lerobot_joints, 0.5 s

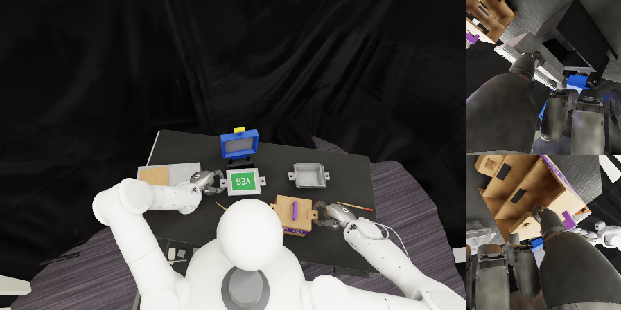R joints 79 -99 -24 113 -82 -11 12, 325 -324 138, 8 54 -84, -99 15 0, 38, tips -44 -75 204, -42 -125 202, -23 -72 106, -6 -78 95, 15 -80 89. L joints 126 -27 -75 110 -26 -43 5, 455 93 158, 8 -59 -81, 99 11 2, 37, tips -47 76 199, -45 126 201, -18 76 104, 0 81 93, 21 83 87. Camera 10 32 1243, 48 1 -88, 2 -100 0
{"right_j1.pos": 79.0, "right_j2.pos": -98.6, "right_j3.pos": -23.9, "right_j4.pos": 112.7, "right_j5.pos": -82.4, "right_j6.pos": -11.5, "right_j7.pos": 12.3, "right_grip.pos": 40, "right_thumb_x.pos": -43.6, "right_thumb_y.pos": -75.0, "right_thumb_z.pos": 203.7, "right_index_x.pos": -42.4, "right_index_y.pos": -125.1, "right_index_z.pos": 202.1, "right_middle_x.pos": -23.3, "right_middle_y.pos": -71.9, "right_middle_z.pos": 106.0, "right_ring_x.pos": -5.5, "right_ring_y.pos": -77.5, "right_ring_z.pos": 94.7, "right_little_x.pos": 15.2, "right_little_y.pos": -79.8, "right_little_z.pos": 88.6, "left_j1.pos": 125.7, "left_j2.pos": -26.8, "left_j3.pos": -74.8, "left_j4.pos": 110.1, "left_j5.pos": -25.9, "left_j6.pos": -43.5, "left_j7.pos": 5.0, "left_grip.pos": 40, "left_thumb_x.pos": -46.7, "left_thumb_y.pos": 75.6, "left_thumb_z.pos": 199.3, "left_index_x.pos": -45.4, "left_index_y.pos": 126.5, "left_index_z.pos": 200.6, "left_middle_x.pos": -18.2, "left_middle_y.pos": 76.0, "left_middle_z.pos": 103.9, "left_ring_x.pos": -0.2, "left_ring_y.pos": 81.3, "left_ring_z.pos": 92.9, "left_little_x.pos": 20.6, "left_little_y.pos": 83.0, "left_little_z.pos": 86.7}

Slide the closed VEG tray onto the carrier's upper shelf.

{"right_j1.pos": 79.0, "right_j2.pos": -98.6, "right_j3.pos": -23.9, "right_j4.pos": 112.7, "right_j5.pos": -82.4, "right_j6.pos": -11.5, "right_j7.pos": 12.3, "right_grip.pos": 0, "right_thumb_x.pos": -43.6, "right_thumb_y.pos": -75.0, "right_thumb_z.pos": 203.7, "right_index_x.pos": -42.4, "right_index_y.pos": -125.0, "right_index_z.pos": 202.1, "right_middle_x.pos": -23.3, "right_middle_y.pos": -71.9, "right_middle_z.pos": 106.0, "right_ring_x.pos": -5.5, "right_ring_y.pos": -77.5, "right_ring_z.pos": 94.7, "right_little_x.pos": 15.2, "right_little_y.pos": -79.8, "right_little_z.pos": 88.6, "left_j1.pos": 117.3, "left_j2.pos": -28.3, "left_j3.pos": -74.1, "left_j4.pos": 111.2, "left_j5.pos": -36.8, "left_j6.pos": -45.8, "left_j7.pos": 11.3, "left_grip.pos": 0, "left_thumb_x.pos": -46.7, "left_thumb_y.pos": 75.6, "left_thumb_z.pos": 199.3, "left_index_x.pos": -45.4, "left_index_y.pos": 126.5, "left_index_z.pos": 200.6, "left_middle_x.pos": -18.2, "left_middle_y.pos": 76.0, "left_middle_z.pos": 103.9, "left_ring_x.pos": -0.2, "left_ring_y.pos": 81.3, "left_ring_z.pos": 92.9, "left_little_x.pos": 20.6, "left_little_y.pos": 82.9, "left_little_z.pos": 86.8}
